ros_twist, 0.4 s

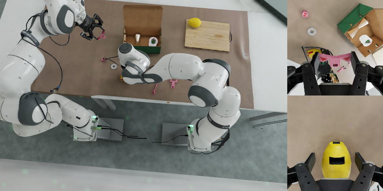R 307 117 28, -3 0 -100, -89 -45 3, 82. L 448 287 280, 10 -38 -92, 77 -56 31, 61. Camera -141 -8 1182, 26 1 -97, 8 -100 1

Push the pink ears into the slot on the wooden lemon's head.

right_twist: {linear: {x: 0.000, y: -0.001, z: 0.000}, angular: {x: 0.00, y: 0.00, z: 0.00}}
right_gripper: {position: 0.082}
left_twist: {linear: {x: -0.001, y: -0.002, z: 0.000}, angular: {x: 0.00, y: 0.00, z: 0.00}}
left_gripper: {position: 0.021}
